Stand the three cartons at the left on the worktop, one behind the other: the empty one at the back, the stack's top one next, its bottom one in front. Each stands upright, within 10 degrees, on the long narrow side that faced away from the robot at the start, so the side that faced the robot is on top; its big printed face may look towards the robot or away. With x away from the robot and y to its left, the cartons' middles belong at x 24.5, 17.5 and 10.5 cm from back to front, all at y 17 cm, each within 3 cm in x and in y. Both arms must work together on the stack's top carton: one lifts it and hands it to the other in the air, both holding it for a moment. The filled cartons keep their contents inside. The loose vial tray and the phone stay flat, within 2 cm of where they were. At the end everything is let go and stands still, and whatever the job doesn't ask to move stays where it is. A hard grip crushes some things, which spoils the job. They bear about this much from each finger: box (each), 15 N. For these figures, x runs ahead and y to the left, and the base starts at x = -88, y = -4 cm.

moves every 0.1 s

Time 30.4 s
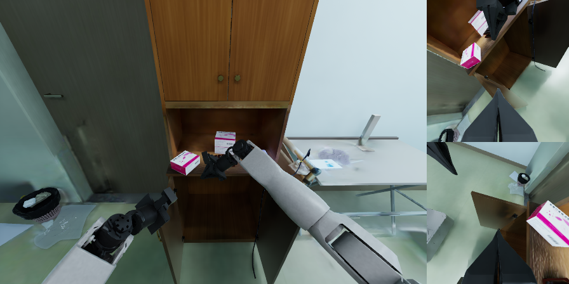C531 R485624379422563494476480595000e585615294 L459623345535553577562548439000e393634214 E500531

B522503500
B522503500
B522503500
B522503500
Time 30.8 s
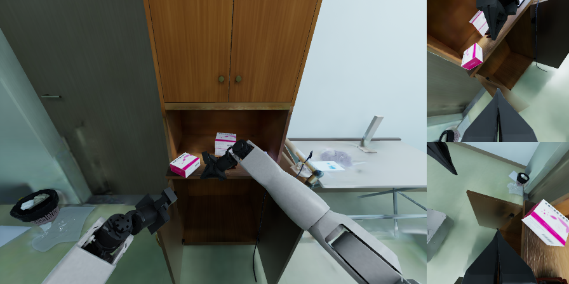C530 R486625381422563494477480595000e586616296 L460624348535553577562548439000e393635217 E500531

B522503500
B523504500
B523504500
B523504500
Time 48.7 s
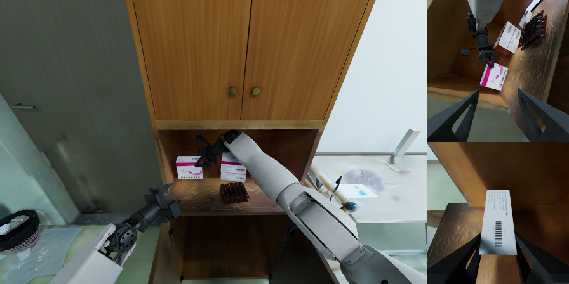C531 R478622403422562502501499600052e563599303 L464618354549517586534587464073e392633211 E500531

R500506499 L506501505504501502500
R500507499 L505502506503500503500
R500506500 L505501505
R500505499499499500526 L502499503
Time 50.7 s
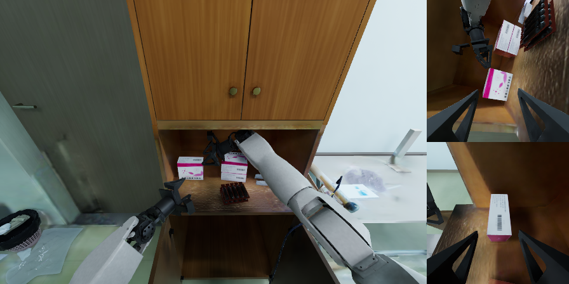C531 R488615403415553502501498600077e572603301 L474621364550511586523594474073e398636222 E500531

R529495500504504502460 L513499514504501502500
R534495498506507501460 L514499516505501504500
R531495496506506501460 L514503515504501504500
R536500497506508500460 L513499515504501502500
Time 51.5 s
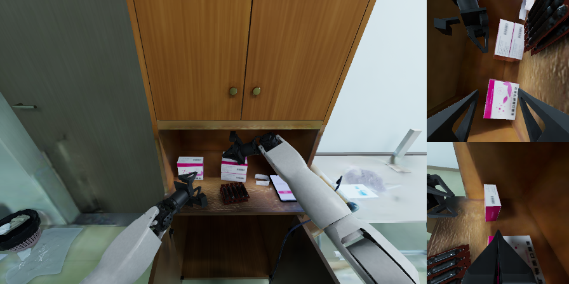C531 R511611401417548528521480596000e593616288 L484623376551506586514598485073e406639234 E500531

R535503500508507496500 L514502515504501503500
R536504504509507495500 L514500516504501503500
R538505508510508493500 L516501517505502504500
R532505506508506493500 L515501515504502503500
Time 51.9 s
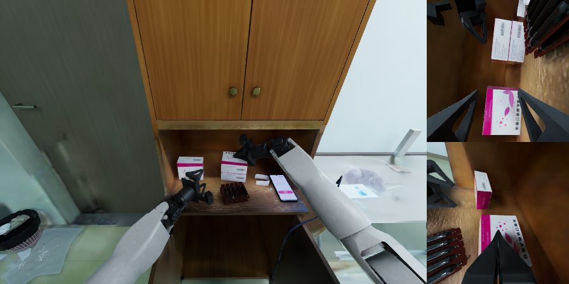C531 R524613402424550542528468590000e601619283 L489624382552504585509599490073e410639241 E500531

R534506508508506492500 L515500516504501503500
R533505510508506492500 L515501515504501503500
R531505509508506493500 L514502514504502503500
R520504506505503495500 L509499508503501501500
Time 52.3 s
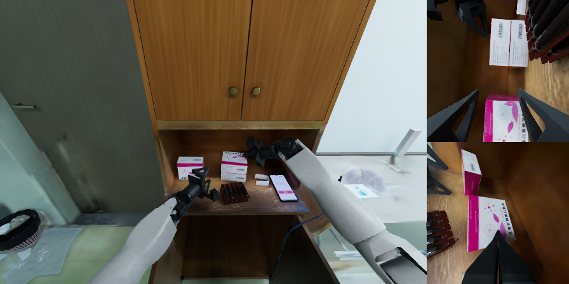C531 R536614406432552552531456584000e607619280 L494625387553502585505600495073e414639246 E500531

R515504504504502496500 L506500507502501502500
R515502505504503496500 L508501507
R516502505504503496500 L508502507502501502500
R514502503503502496500 L507500506
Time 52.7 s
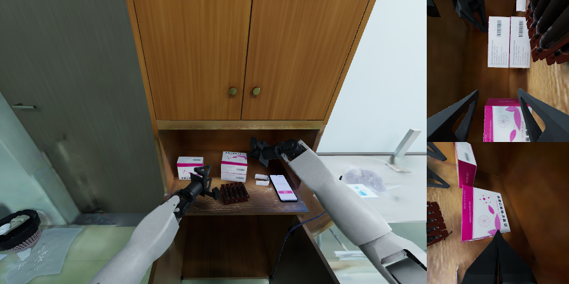C531 R541615407436553556532451581000e610618279 L496625390553501585502600498073e416639249 E500531

R512503503503502497500 L507500504
R510502503503502497500 L505501503501501501500
R508502502503502497500 L506500503
R509502502503502497500 L505501503
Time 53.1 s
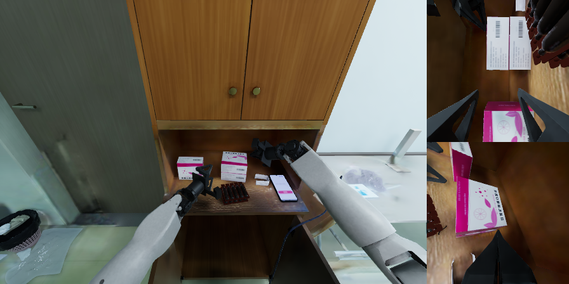C531 R544615409439553560532448579000e611618278 L498625392553500585501600499073e417639251 E500531

R509502502502501498500 L505501503501500501500
R507502502 L505500501
R504501501 L504500500
R503501501
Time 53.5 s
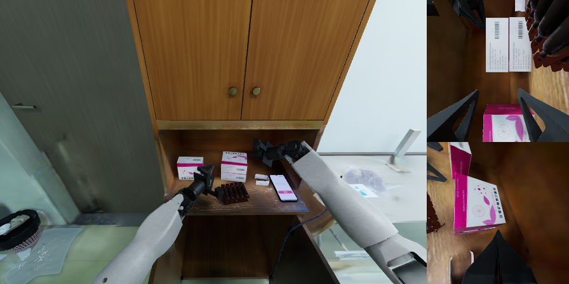C531 R545615409440553560532447578000e612618278 L499625392554500584500600500073e418639251 E500531

R502500501
R502500501
R502500501
R502501500
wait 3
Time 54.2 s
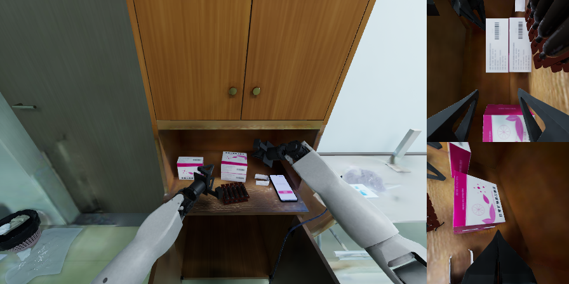C531 R546616409441553561532446578000e612618277 L499625392554500584500600500073e418639252 E500531

hold
R499511502501500499508 L502499505500503500500
R498522504 L505498510500506500500
R494527503 L506497513500507500500
R490525501 L506495514501506499500
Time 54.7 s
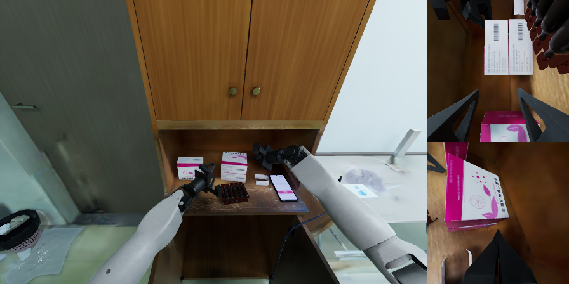C531 R547623410442553562532445577000e612620277 L501625396560500580500600500073e419637255 E500531

R482514499 L506496512500505499500
R479505499 L506499509499504500500
R479501499 L506499507
R480499499 L505500507
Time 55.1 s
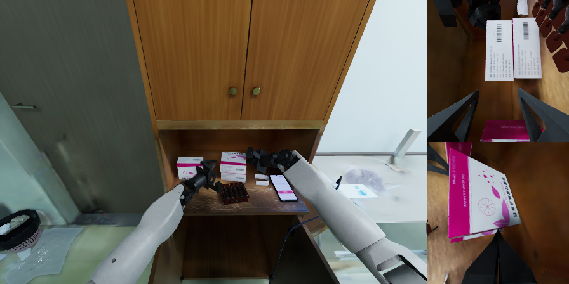C531 R541627410442553561532445577000e608621277 L503624399563500578500600500073e420636260 E500531

R479498498 L506500507
R477498497 L507501506
R477498497 L507500506
R477498497 L506500507
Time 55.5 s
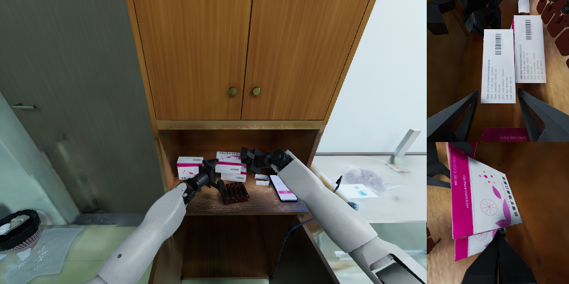C531 R534627410442553562532445577000e605622278 L505625402563500578501600499073e423635262 E500531

R485498498 L504499504500500500495
R491498498 L502499501500500500495
R496498499 L500500500500500500495
R498499499 L499501500500500500495
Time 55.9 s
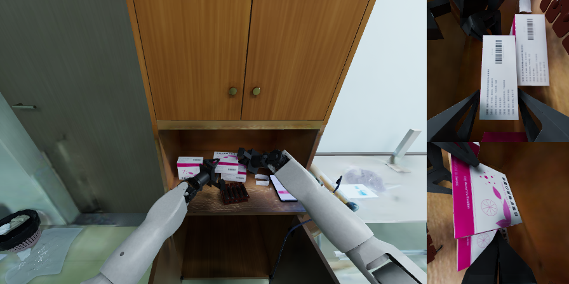C531 R531627409442553561531445577000e604623278 L506625403563500578501600499067e424635263 E500531

R498499499 L500501500500500500495
R498499499 L500500500500500500495
R498499500 L500500499500500500495
R498499500 L500500500500500500495
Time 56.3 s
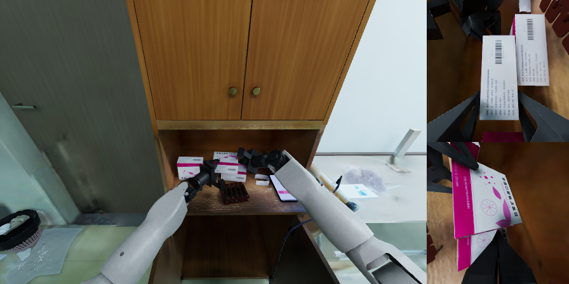C531 R531626409442553561532445577000e604623278 L506625403563500578501600500059e424635263 E500531

L499501500500500500495
L500500500500500500495
L500500500500500500495
L500500500500500500495
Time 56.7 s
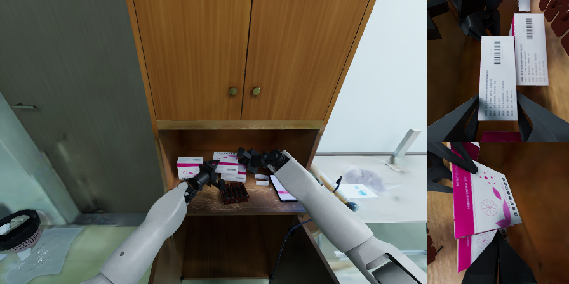C531 R531626409442553561531445577000e604623278 L506625403563500578501600499053e424635263 E500531

L500500500500500500495
L500500500500500500495
L500500500500500500495
R508494494500501500540 L500494497500500500508
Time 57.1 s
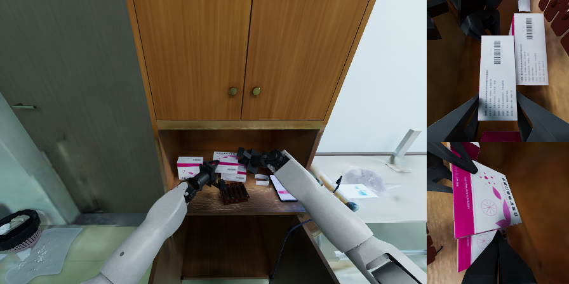C531 R531626409442553562532445577006e604622278 L506625403563501578500600499052e424635263 E500531

R514489489500501500540 L501491494
R516488487500499500540 L503488492
R513495492499499501540 L502491495
R512498494499501500536 L500492497
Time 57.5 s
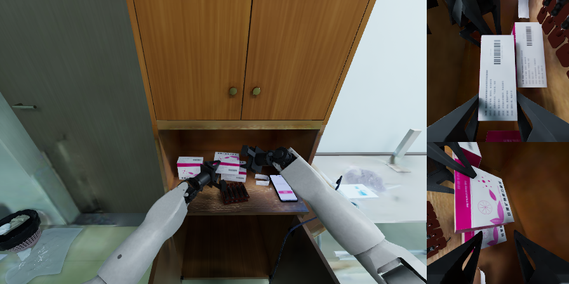C531 R534621406441553562531444577059e608622277 L507624400564502577499600499052e423635262 E500531

R511498493499501500520 L499490498
R510497493500500500506 L499489498
R511497495 L498491498
R512497496 L498492499
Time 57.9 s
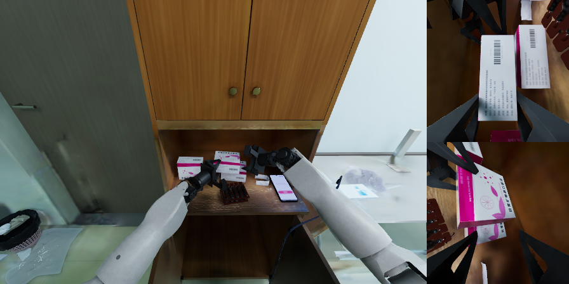C531 R537619404442553562531444577078e610622275 L507621399564501577499600499052e423635262 E500531

R510498496 L498493499
R509498496 L499492498
R509498496 L499491498
R507499497 L498493500
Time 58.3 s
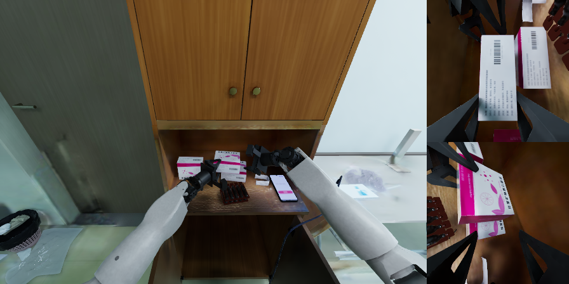C531 R539618402441553562531444577078e612622274 L508620398564501577499600499052e422635261 E500531

R505501499 L498495501
R504502499 L498496501
R503502499 L498496501
R503502500 L498496501
R504502500 L498496501
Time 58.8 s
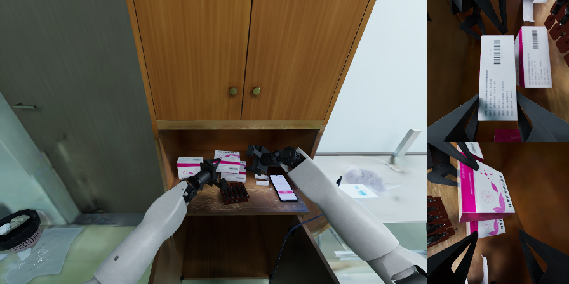C531 R539618402441553562531444577078e613622273 L507620399563501577500600499052e422635261 E500531

R504501500 L499497500
R502501500 L500498500
hold
hold
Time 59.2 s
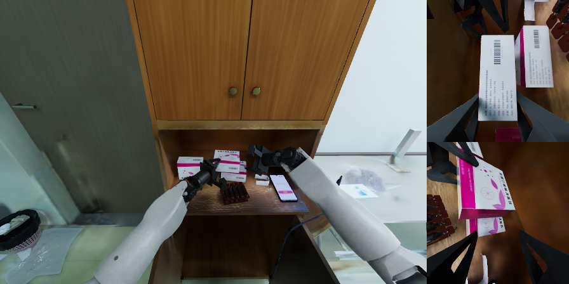C531 R540618402442553562531445577078e613622273 L507619399563501577500600499052e422635261 E500531

hold
R493497487503495500500 L497497491493499500500
R486494475506490501500 L494495481486498501500
R483493467508488501500 L492492475484498501500
R485496467507489500500 L491494475483498501500
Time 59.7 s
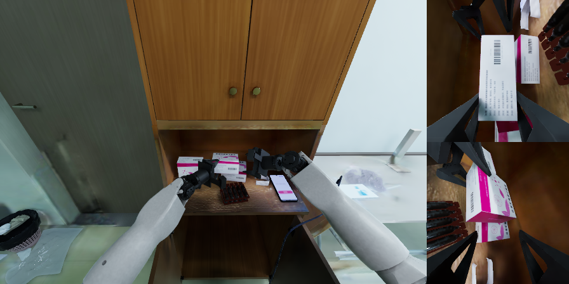C531 R534616393434548558522439576078e616624269 L504617392561517578500598479052e418635259 E500531

R485495468507489500500 L492496475483497501500
R485493469508488501500 L493495475483497501500
R484493468508488501500 L494494475483498501500
R485495468508488500500 L492494476483498501500
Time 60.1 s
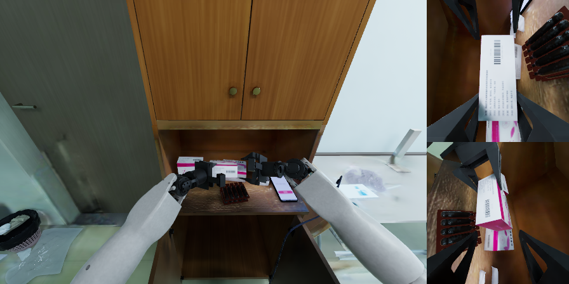C531 R528613380424541551510431572078e620626263 L501616382558537573500589455052e414634257 E500531

R485494469508489500500 L492494477484498501500
R485494471508490501500 L492493479485498501500
R490498482504494501500 L496494488492499501500
R489502489503495500500 L497495492495499501500
